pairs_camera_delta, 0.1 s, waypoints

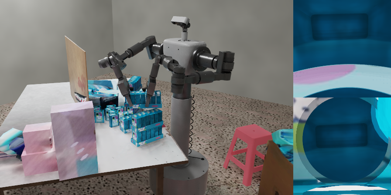R -107 31 1837, 36 87 33, 0 35 -94, 88. L 2 34 1839, -22 91 36, 1 -37 93, 88. Camera 922, 0 -94 -34

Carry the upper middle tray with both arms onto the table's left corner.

R: position x=+6 y=-1 z=-8 rotation rx=-0.2 ry=+2.8 rz=+0.6 grip=-4 | L: position x=+5 y=+1 z=-12 rotation rx=-0.3 ry=+2.5 rz=+1.5 grip=-41
